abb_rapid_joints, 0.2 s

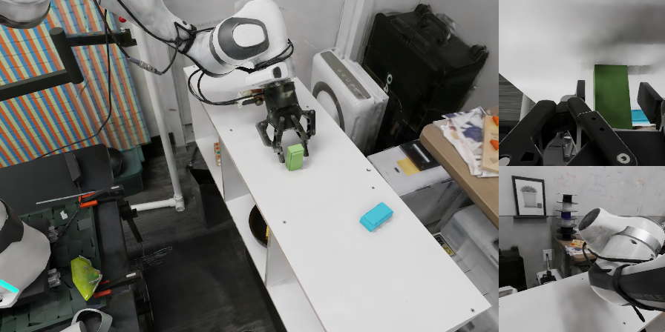R joints -111 -68 121 -99 14 124 104, 614 62 330, 1 -70 -71, 100 1 0, 56. Camera 339 -445 974, 20 61 -77, 95 -31 0
MoveAbsJ [-111.0,-67.9,121.2,-98.6,13.8,123.9,103.7], vmax, fine, tool0;
g_MoveTo 55.9;

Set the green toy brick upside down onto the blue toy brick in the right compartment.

MoveAbsJ [-110.6,-67.7,120.7,-98.9,13.5,123.2,103.2], vmax, fine, tool0;
